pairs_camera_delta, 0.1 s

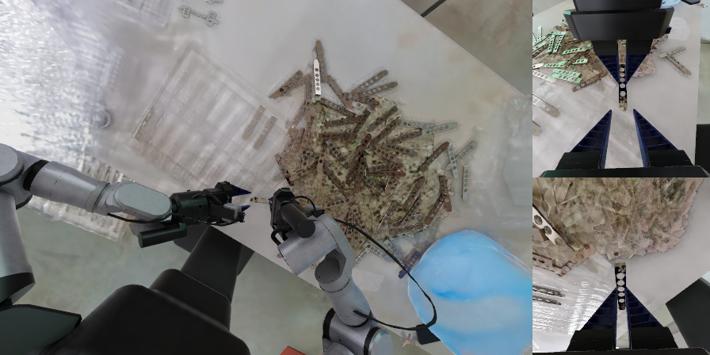R 19 76 721, -18 -19 96, -9 98 18, 15. L -56 69 714, 76 -5 64, -9 98 18, 42. Camera 756, 0 18 -98

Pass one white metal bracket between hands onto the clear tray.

R: position x=+0 y=+0 z=+1 rotation rx=-0.1 ry=+0.0 rz=-0.2 grip=-15 | L: position x=+10 y=+0 z=+6 rotation rx=+0.0 ry=-0.1 rz=-0.1
